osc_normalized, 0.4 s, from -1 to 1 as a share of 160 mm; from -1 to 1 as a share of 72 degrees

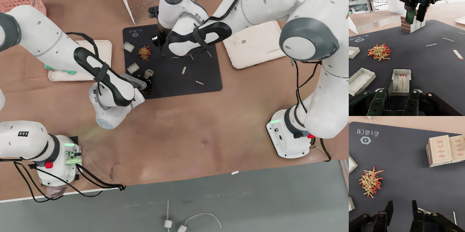R 428 -8 89, 12 12 -98, 22 -97 -9, 38. L 307 99 17, 74 -45 -50, -52 -85 0, 32. Camera -163 3 1040, 25 -2 -97, -11 -99 -1

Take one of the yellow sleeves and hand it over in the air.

[0.256, -0.260, 0.070, 0.026, -0.054, 0.254, -0.10, 0.000, 0.000, 0.000, 0.000, 0.000, 0.000, 0.29]
